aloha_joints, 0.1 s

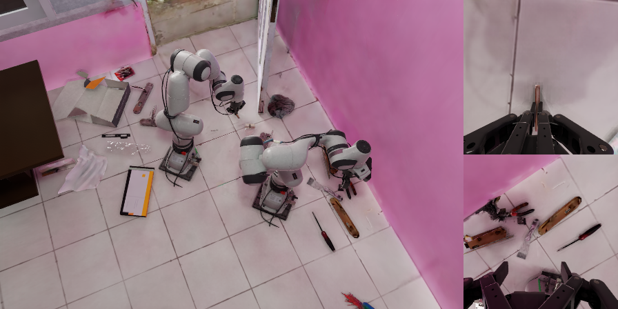R joints -47 -53 -26 -156 -21 105 19, 63 -592 313, -1 0 -100, -98 -21 1, 89. L joints 12 20 -28 -149 35 164 -103, 387 134 13, 1 1 -100, 81 -59 0, 7. Camera -909 -379 2214, 41 17 -90, 39 -92 1
[0.203, 0.345, -0.488, -2.601, 0.616, 2.864, -1.806, 0.08, -0.815, -0.918, -0.456, -2.724, -0.372, 1.831, 0.340, 1.00]

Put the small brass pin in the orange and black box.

[0.227, 0.315, -0.522, -2.614, 0.572, 2.850, -1.774, 0.00, -0.815, -0.918, -0.456, -2.724, -0.372, 1.831, 0.340, 1.00]
